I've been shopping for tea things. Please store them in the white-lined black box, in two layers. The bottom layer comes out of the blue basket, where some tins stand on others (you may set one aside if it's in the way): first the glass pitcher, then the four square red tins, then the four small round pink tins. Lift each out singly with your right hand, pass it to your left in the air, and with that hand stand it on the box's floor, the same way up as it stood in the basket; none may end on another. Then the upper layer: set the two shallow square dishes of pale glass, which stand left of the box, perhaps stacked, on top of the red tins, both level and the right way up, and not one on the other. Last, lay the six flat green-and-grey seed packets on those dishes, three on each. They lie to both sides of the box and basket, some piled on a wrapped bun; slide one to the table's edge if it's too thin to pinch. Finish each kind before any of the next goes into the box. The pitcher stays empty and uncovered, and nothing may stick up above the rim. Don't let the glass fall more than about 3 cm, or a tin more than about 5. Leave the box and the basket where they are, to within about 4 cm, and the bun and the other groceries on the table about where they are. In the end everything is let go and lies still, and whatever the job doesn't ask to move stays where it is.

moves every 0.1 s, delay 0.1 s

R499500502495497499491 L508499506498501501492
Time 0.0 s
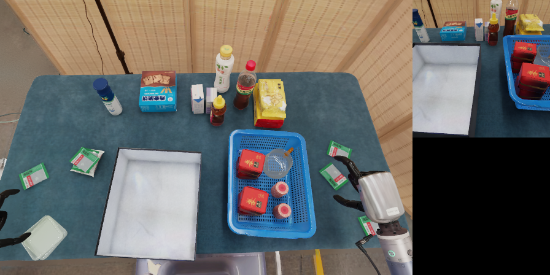C565 R585647291441566547482433572103e617591216 L384658271532579552483451585102e380587192

R497501504490494499490 L515499513496501501491
R496501508489494498500 L525497519495502501500
R494503510490494498500 L529497521493502502500
R494502509492495498500 L528496519494502501500
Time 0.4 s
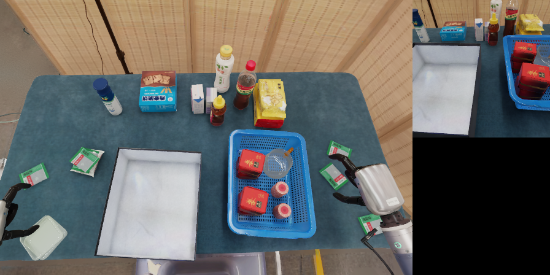C565 R583648294438572532475444579096e616583220 L392658277530584545486457589096e380583196

R494503510493496498500 L528496518494502501500
R492504512492495498500 L530497519493503502500
R492504513492495498500 L531496519494503501500
R491504514492495498500 L531496519494503501500
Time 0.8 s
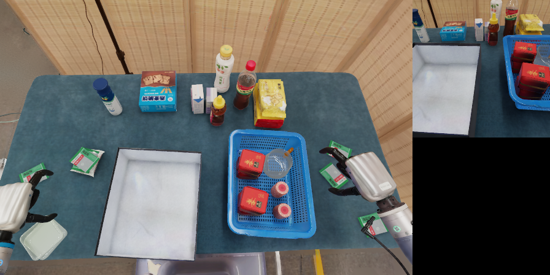C565 R580649298438576519468454583095e614577225 L403657285528589536490465593096e382579204

R491506516492495498500 L533496519493502502500
R491506516493496498500 L533495518493503502500
R491507516492496498500 L534495517493503501500
R490508516491495498500 L533496518493503502500
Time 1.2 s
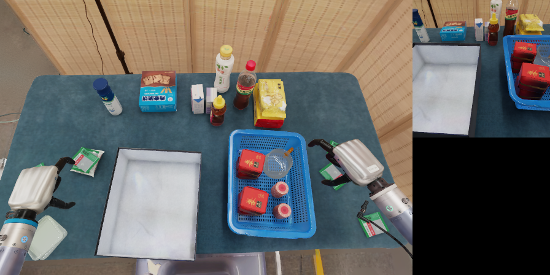C565 R576651304438578508463463585095e611574230 L413657291526593527493474596096e384575213

R491508516493495498500 L534496517494503501500
R490510515493494498500 L534496516494503501500
R489512515491494498500 L535496516493502502500
R490511514492495498500 L534496515494503501500
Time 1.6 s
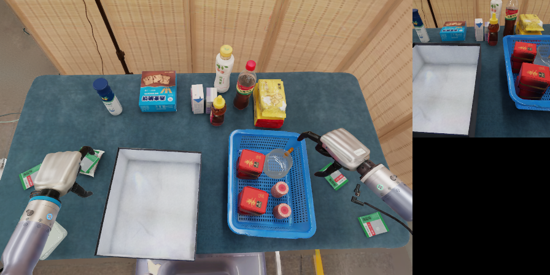C565 R573655310439579494457474586095e607572237 L425656298523596517496483599096e391570225

R490514515492494498500 L535496513494503501500
R489519516490493498500 L533497512494502502500
R491513511494495497500 L525496508497502501500
R493514508494495497500 L521498506497502501500
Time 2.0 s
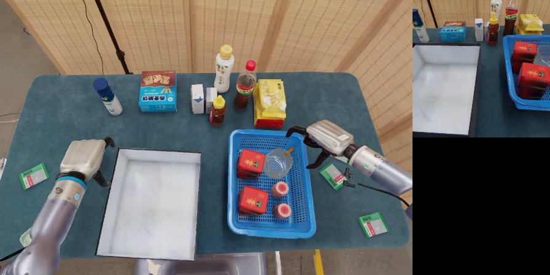C565 R569660316442579479450485585095e603575245 L437655303521597508499492600096e400566235

R494517507491495499500 L519499505496502501500
R495514506494495498500 L518498504497502500500
R496512503496495498500 L514498503498501501500
R497512502495496499500 L513499502498501501500
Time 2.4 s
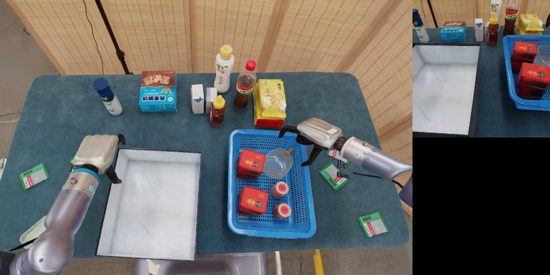C565 R567666319445577469445494583095e599578251 L443654304520598503501496600096e405563239

R497512501496497499500 L513498502
R498510501497497499500 L510499501498501500500
R499508500497498499500 L509500501
R499508500498498499500 L509499501499500500500
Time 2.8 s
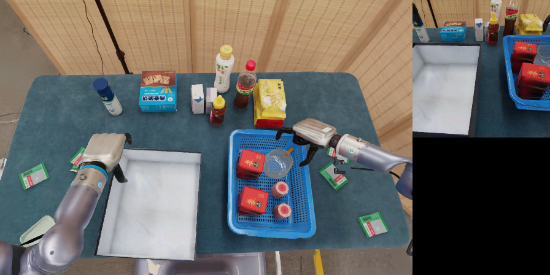C565 R566670319447576462442500582095e597582254 L447654305519598501502499600096e409562241

R499505500 L506499501
R499506500 L506499501499501501500
R499507500 L507499500
R499506499 L507499499
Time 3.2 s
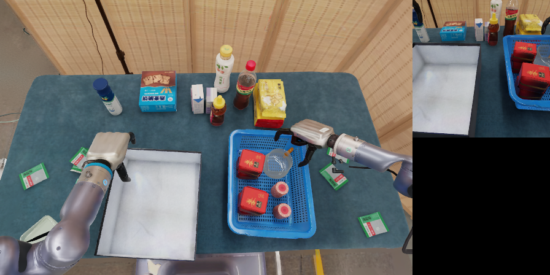C565 R566673319448576461441501581095e596585255 L450654305518598499503501600096e411561242

R500503499 L503499499
hold
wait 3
R500509501
R500518501
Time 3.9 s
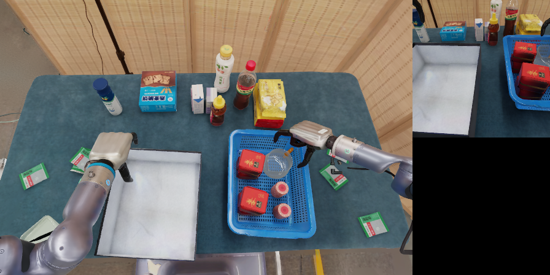C565 R566674320448576461441501581095e596587256 L451654305518598499503501600096e412561242

R500515498
R499512499
R500512501
R499512499
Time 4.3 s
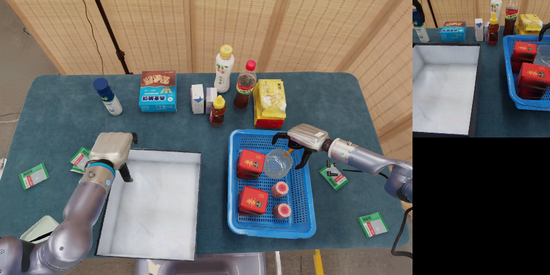C565 R566680320448576461441501581095e596592256 L451654305518598499503501600096e412561242

R500510499
R500508500
R500508499
R500505499
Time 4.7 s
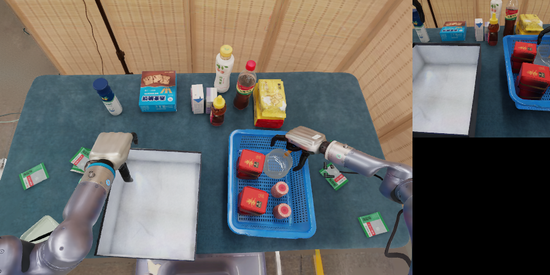C565 R566684320448576461441501581095e595596256 L451654305518598499503501600096e412561242

R500506499
R500507499
R499506499
R500503499
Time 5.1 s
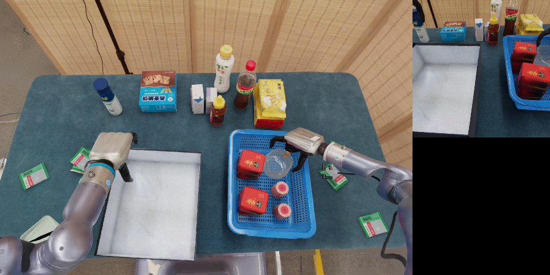C565 R566686320448576461441501581095e595598256 L451654305518598499503501600096e412561242

hold
hold
hold
R500500499499500500460 L504497501
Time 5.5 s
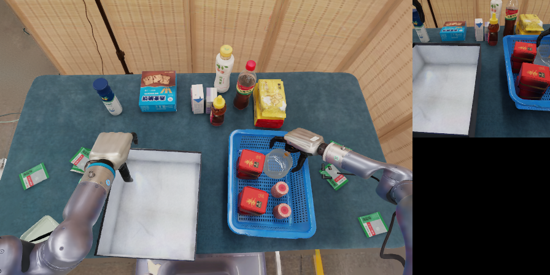C565 R566686320448576461441501581095e595599256 L451654305518598499503501600096e412561242

R500500499499500500460 L508493502
R500494500500499500460 L511490504
R500487500500499500460 L511490504
R499474501500500500460 L511491503
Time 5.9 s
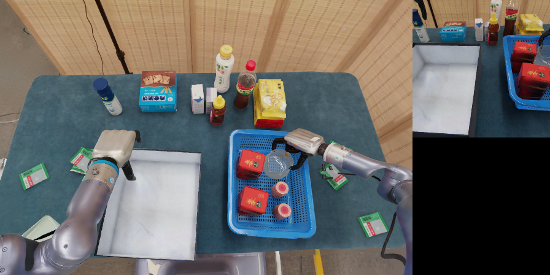C565 R566685319448575460440502580071e595596256 L455651306518598499503501600096e415559243

R499464503 L511492503
R500474504 L507495503
R499474503 L506496502
R498468500 L506496502
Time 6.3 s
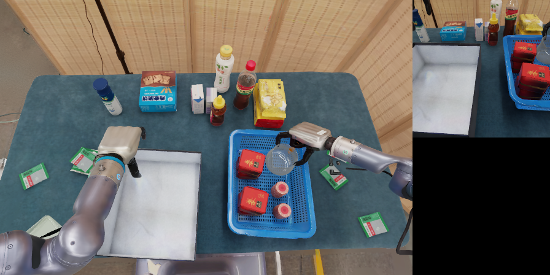C565 R566675319449576460441502580071e596587256 L458648306518598499503501600096e417557243

R499459504 L508494502
R499474502 L505496502
R493476500501504501490 L504497502
R488470499500508501490 L506496502
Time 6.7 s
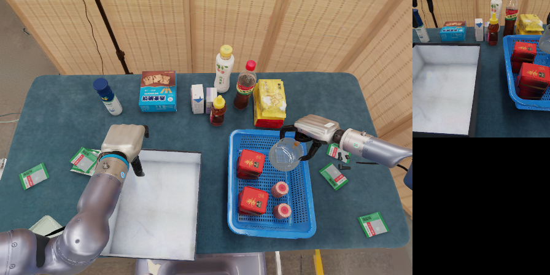C565 R566664318448576460442503582071e595574253 L460647307518598499503501600096e419556244

R485461502501509501490 L508495502
R478467502501509501490 L509496503
R471475499501509501490 L508497503
R467477498500509501490 L509497502
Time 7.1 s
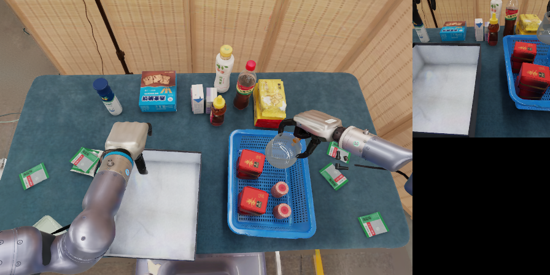C565 R559653318444576467451502587071e594562248 L463645308518598499503500600096e421555244

R480484500500506501490 L506498501
R478489499500505501490 L506499501
R471492497500507501490 L507499501
R459488496500508503490 L509498502
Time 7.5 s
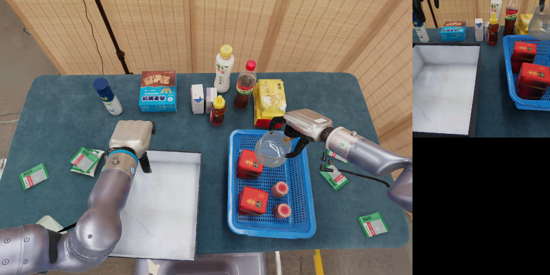C565 R548648316443578473459502591071e592555245 L466644308518598499503500600096e423555245

R474490499499507504490 L506499501
R474493498498507504490 L506499501
R470495498500506501490 L508500501
R458493496500507503490 L510499502
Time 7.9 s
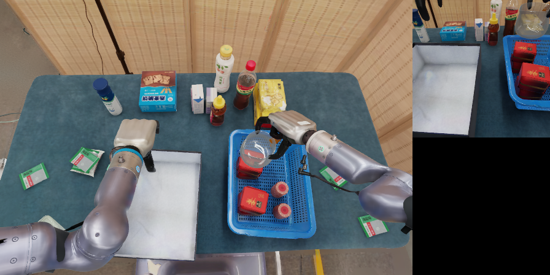C565 R539647315440577477466502594071e588552246 L468643309518598499503500600096e425555245

R474494499500505502490 L506500501
R475497498500505502490 L506501501
R470500498500507501490 L507502501
R459500495500507502490 L509501502
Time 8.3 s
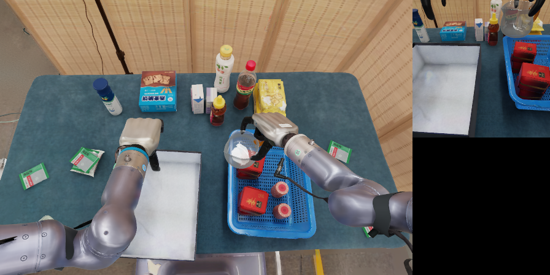C565 R525646313438576482475502597071e575549251 L471643309518598499503500600096e428555246

R475499498500504501490 L506501501
R476501498500504501490 L507502501
R471503498500507500490 L508504501
R463503495500506501490 L509504501
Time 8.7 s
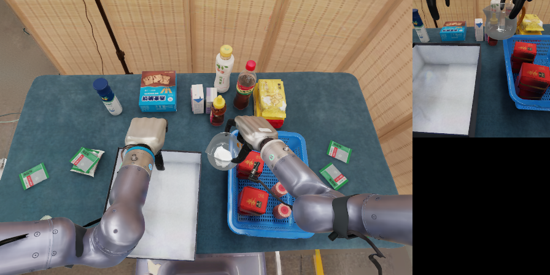C565 R513647312436576487483502598071e561549255 L474644310518598499503500600096e430556248

R464505496501506501490 L510505501
R466506498501507500490 L511507501
R477503499501504500490 L508506500
R481503499501504501490 L507507500
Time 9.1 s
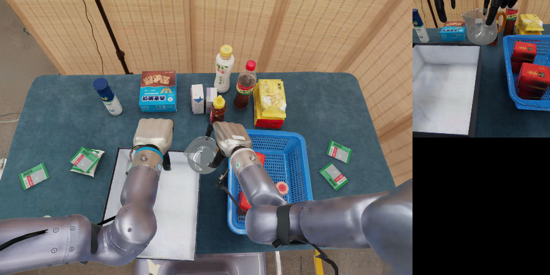C565 R502650310435576492490502599071e547551257 L477646310518598499503501600096e433558249

R482505501500506501490 L507507501
R482503499 L506507500
R487502500501503500490 L504508501
R489503501501504500490 L504509501
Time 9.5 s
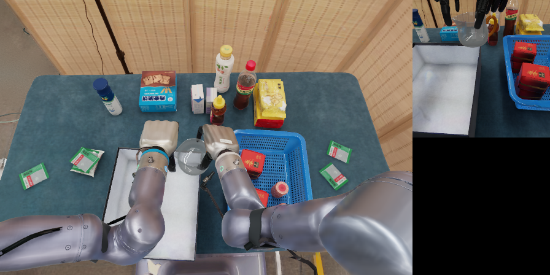C565 R496652310435576496496502600071e539553257 L480648310518598499503500600096e435560251

R487503499 L504508500
R490501500501502501490 L504507500
R492500501 L504507500
R491499501 L504508500
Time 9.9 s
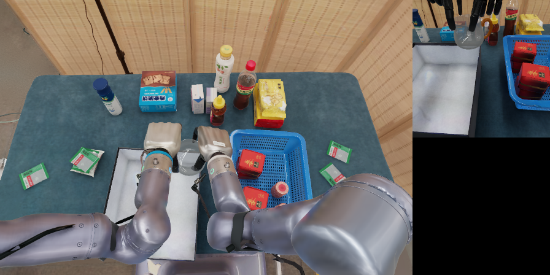C565 R492654310435576498499502600071e533555257 L482651310518598499503500600095e437563252

R493498501 L502505501
R493498501 L502505501
R492498501 L503506500
R492498500 L503506499
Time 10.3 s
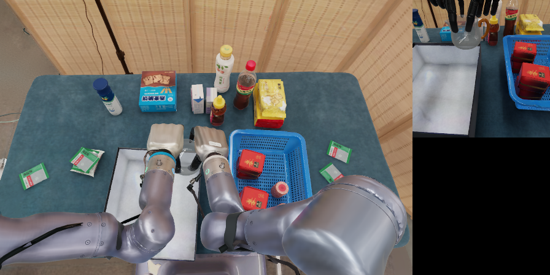C565 R490654310435576499500501600071e532555257 L483653310518598499503500600095e439564253

R495498500 L501503500
R498498500
R499498501
R499498501
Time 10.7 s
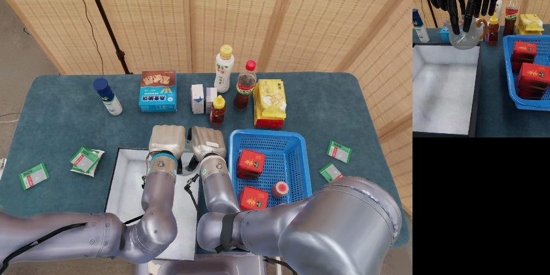C565 R489653310435576499499501600071e531556256 L483654310518598499503501600095e439565254

R499498501
R499498501
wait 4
L501500500499500500460
L502499500499500500460
L503499500500500499460
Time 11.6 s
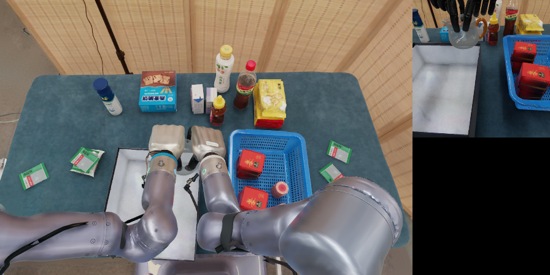C565 R489653310434575499499501600071e531556256 L483654310517598499503501600073e440565254

L503499500500500499460
L502499500500500499460
L502499499
L502499499
L502499499
L502499499
L502499500
L502499500
L502500500
L502500500
L502500500
L502500500
L502500499
L502500499
R500501500499500500530 L502500500
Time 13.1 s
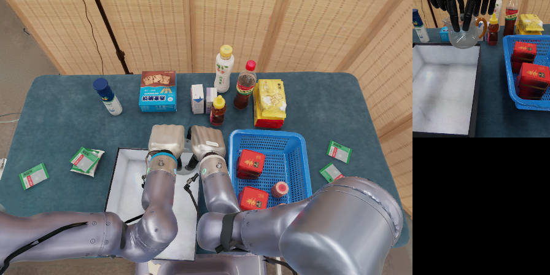C565 R489653310434575499499501600071e531555256 L483654310518598499502501600073e440565254

R500501500499500500530
R500501500500501500522
R501501498500500500506 L496500501
R500502498 L496500501
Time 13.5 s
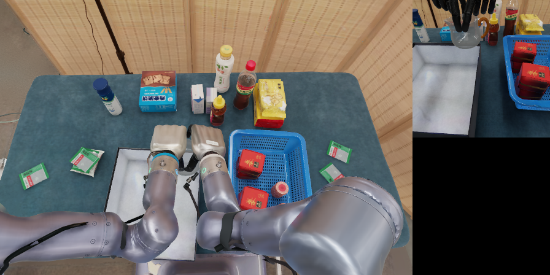C565 R489653311434575499500501600089e531555256 L485654310519598498503501600073e440565254

R500502499 L497500501
L497500501
R508495500 L491500501
R515489500 L485500501
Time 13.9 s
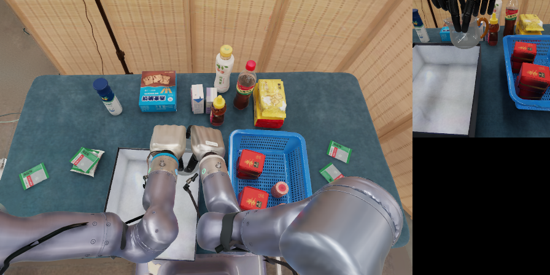C565 R489653310434575498499501600089e532555256 L484654310519598499503501600073e439565253

R525487501500502500500 L475504495500503501490
R532488502500503501500 L469507488500506500490
R523493502 L477506489499504500490
R520498503501502501500 L479507487499506500490
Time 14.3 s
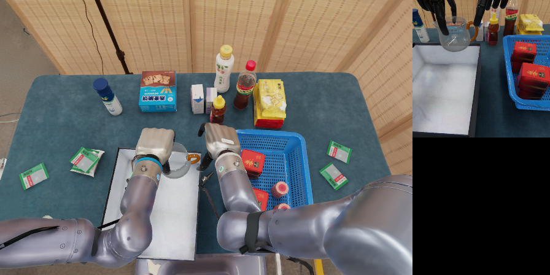C565 R499648311433575500502501600089e540551256 L473656307518598498508501600073e428564251

R521502501501503502500 L479509481500510500490
R527504502501504501500 L470514475499510501490
R517502501 L481509484499506500490
R517503501501502501500 L482509483499506500490
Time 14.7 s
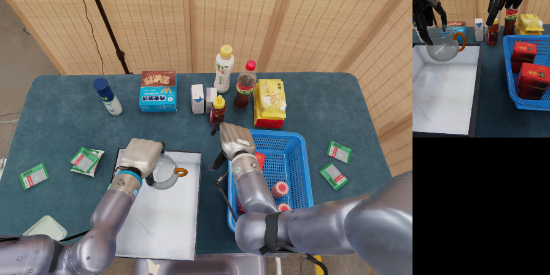C565 R506649311432573503505501600090e545552258 L467659300517598496521501598073e417565248

R521504501501504503500 L480511478500510500490
R527507502500505502500 L474516472499511500490
R517504502 L482510482499506500490
R517504501501502501500 L483510481499506500490
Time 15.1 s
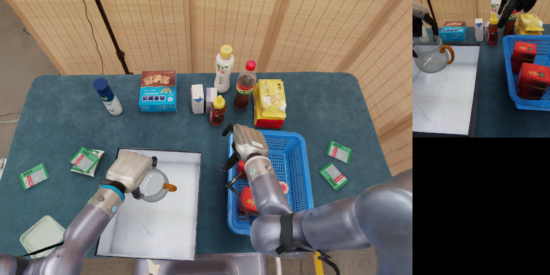C565 R515651311430571507511501599090e550554260 L458663291516598493534501594073e404568240

R520505501501503502500 L483511477500510500490
R527509501501505502500 L477517470498510500490
R516506500501503501500 L484511480499506500490
R517507499500502501500 L483512481499506501490
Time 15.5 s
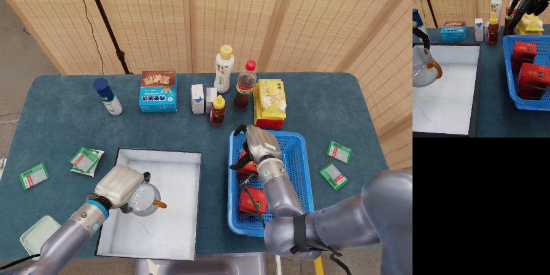C565 R523653312429569512516499599090e555557262 L452668282516598491546501589073e394571230

R520508500500503502500 L483513477500509500490
R527511500500505502500 L479517472499510500490
R527513500501505502500 L479517472499510501490
R529515500501505502500 L479518473500509501490
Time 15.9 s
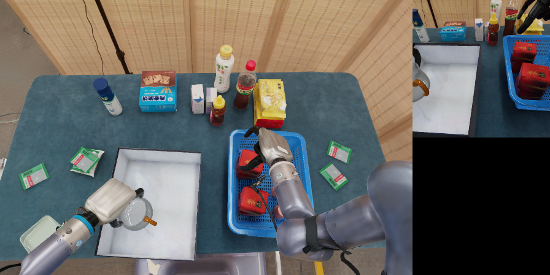C565 R530656313427566516520499598090e560561264 L448672274515598489557500582073e387574221

R520511499500503502500 L486513482500506501490
R516510500500502502500 L490512485500505501490
R515511501501502502500 L493511486500505500490
R514509500 L493510488500503501490
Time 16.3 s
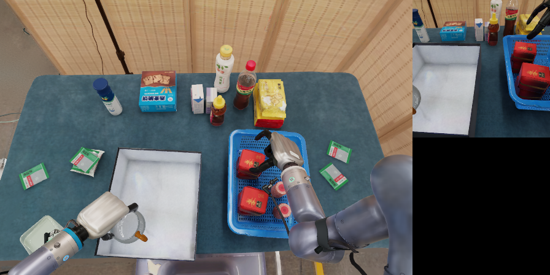C565 R538661313425564519525499597090e565566266 L442678266513598487565501576073e384577213

R510508499500502500500 L496509493500502500490
R509508500500502501500 L499510495
R508509500 L498510496500501500490
R505508500 L499508498
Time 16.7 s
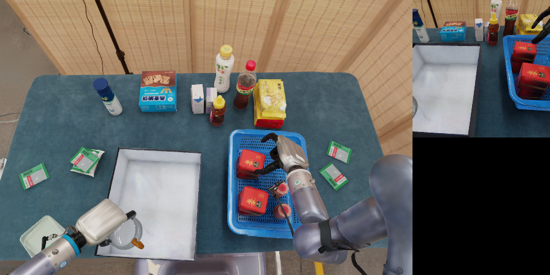C565 R542664313425563521527500596090e568571267 L440682263512598487567502574073e383580212

R503507500501501500500 L500507499
R503507499 L500507500
R502505499 L501505500
R500505500 L500505500
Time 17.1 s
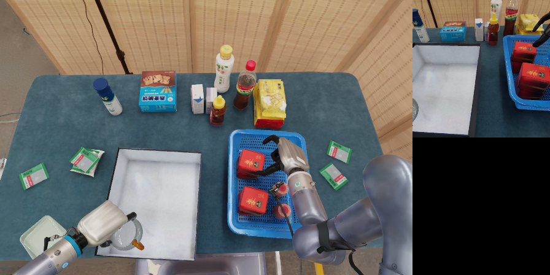C565 R544667312426563523528499596090e569575268 L440685263512598487568502574073e383583212

R500506501 L499506500
R500505500 L499505500
R500502500
hold
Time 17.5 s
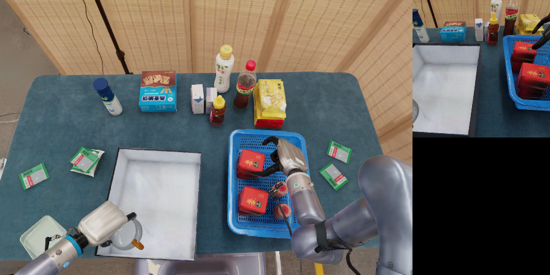C565 R544669312426563523528499596090e569577268 L439687263512598487568502574073e383584212

hold
hold
R500509500500500501493 L501500500500500499525
R500517500500500501493 L501500500500500499525
R501520498 L500491500500500500521
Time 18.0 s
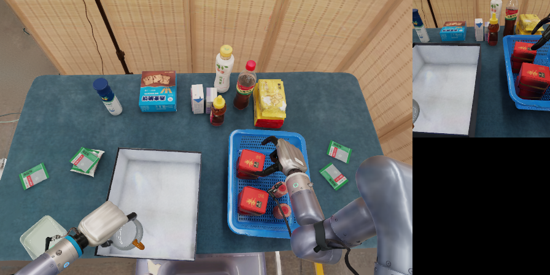C565 R543671313425562523528499596089e569579269 L440687263513598487567501574079e383584212

R500517499 L499483499500500500506
R500514500 L499476500
R500511500 L499476500
R500507500 L500482501
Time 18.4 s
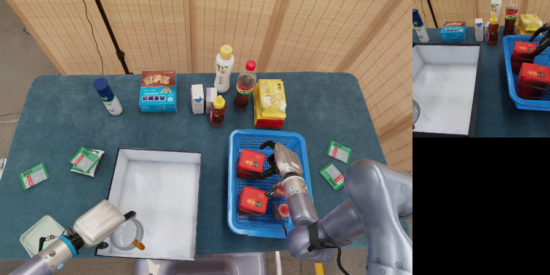C565 R543677313425562523528499596088e569585270 L440680263514598487567501574087e383578211

R500506499 L499486501
R500505499 L500487500
R500505499 L500489500
R501504500 L500492499
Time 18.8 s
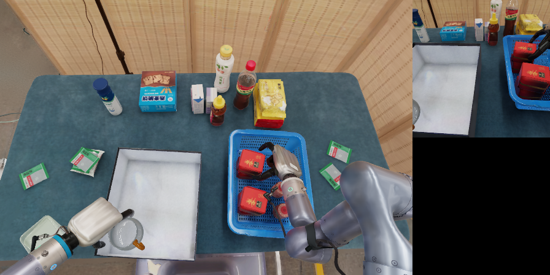C565 R543680312425562523528499596088e569588270 L440674263514598487567500574087e384572210

R501502500 L499493499
L499493500
L499493500
L500493500
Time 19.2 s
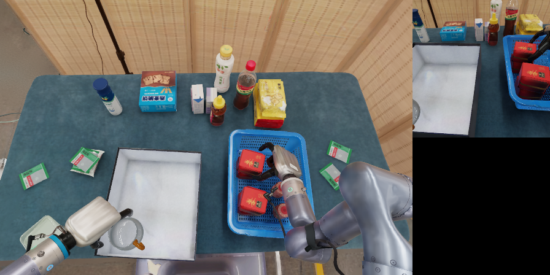C565 R544680313425562523528499596088e569589270 L440671263514598487567500574087e385569210

L500494500
L500497500
hold
hold
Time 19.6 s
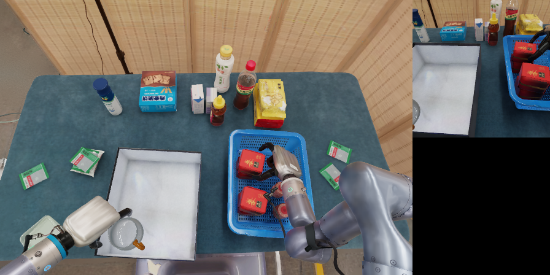C565 R544680312425562523528499596088e569589270 L440669263513598487567500574087e386567210

hold
R500500500500500500460 L502497509500498501496
R500500500500500500460 L505494519500497502500
R500495500500500500460 L511490526500495501500
